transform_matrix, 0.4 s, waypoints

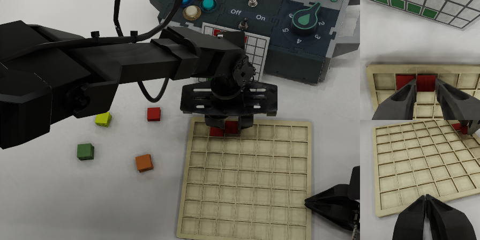R 190 -93 18, 23 81 -54, 96 -28 -1, 0. L 326 38 25, 0 -1 -100, -5 -100 1, 22. Camera 0 4 729, 42 16 -89, 7 -99 -14
right matrix: 0.166 0.959 0.230 0.190 0.519 -0.283 0.807 -0.093 0.839 -0.014 -0.545 0.018; gripper: 0.000
left matrix: 0.999 -0.048 0.005 0.326 -0.048 -0.999 -0.007 0.038 0.005 0.007 -1.000 0.025; gripper: 0.022

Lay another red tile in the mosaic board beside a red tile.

right matrix: 0.169 0.959 0.226 0.190 0.530 -0.282 0.800 -0.093 0.831 -0.015 -0.556 0.016
left matrix: 0.999 -0.055 0.002 0.323 -0.055 -0.998 -0.008 0.036 0.002 0.008 -1.000 0.021; gripper: 0.012
